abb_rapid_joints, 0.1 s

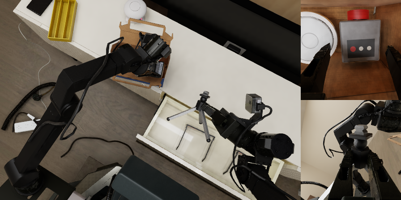R joints 22 106 -69 -65 68 65, 418 -29 315, 9 97 23, 39 17 -90, 22. L joints -23 122 -123 45 16 -34, 505 173 97, 34 -2 -94, 28 -95 12, 72. Camera 277 43 869, 15 9 -98, 51 -86 0
T_ROB_R: MoveAbsJ [22.2,105.8,-68.7,-64.9,68.0,65.4], vmax, fine, tool0;
T_ROB_R: g_MoveTo 21.8;
T_ROB_L: MoveAbsJ [-23.4,122.0,-123.2,44.7,16.3,-33.6], vmax, fine, tool0;
T_ROB_L: g_MoveTo 71.8;

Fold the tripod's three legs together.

T_ROB_R: g_MoveTo 7.7;
T_ROB_L: MoveAbsJ [-26.0,116.0,-123.8,47.9,19.3,-34.6], vmax, fine, tool0;
T_ROB_L: g_MoveTo 71.4;
